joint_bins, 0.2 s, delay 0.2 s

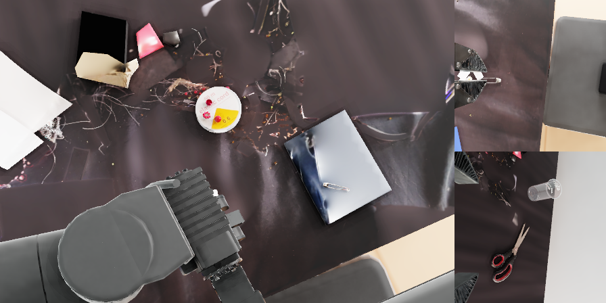R joints 26 -13 -31 -155 -4 72 43, 369 -318 216, 76 25 -59, 30 -95 -2, 108. L joints -61 40 -105 -127 -43 14 -79, 223 59 40, 0 0 -100, -18 98 0, 13. Camera 162 52 850, 20 -6 -98, -30 -95 0

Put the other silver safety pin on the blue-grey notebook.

128 128 128 128 128 128 128 255 131 129 128 126 124 127 127 33
